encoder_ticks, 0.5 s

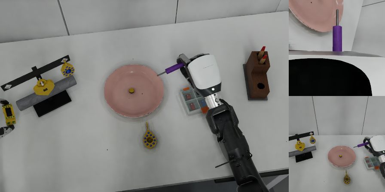R joints -21 -13 9 14 -76 -4 -13, 585 -141 118, 57 55 -61, 57 26 78, 15, tips -57 135 171, -53 173 165, -41 122 106, -58 127 97, -85 124 93. L joints -9 38 10 14 40 -13 -13, 504 414 82, 46 -35 -82, 88 9 46, 63, tips -4 110 189, -5 194 181, 5 124 115, 23 129 113, 45 130 116. Camera -3 63 1093, 45 -7 -89, -14 -99 0
1807,1905,2154,2210,1182,1999,1902,15,-57,135,171,-53,173,165,-41,122,106,-58,127,97,-85,124,93,1950,2482,2159,2204,2506,1897,1904,63,-4,110,189,-5,194,181,5,124,115,23,129,113,45,130,116

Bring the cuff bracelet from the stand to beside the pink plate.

1805,1905,2154,2210,1180,2003,1900,0,-58,135,171,-52,172,165,-41,122,106,-58,127,97,-85,124,93,2012,2565,2064,2123,2623,1863,2076,43,-4,109,189,-5,194,181,5,124,115,23,129,113,45,130,116
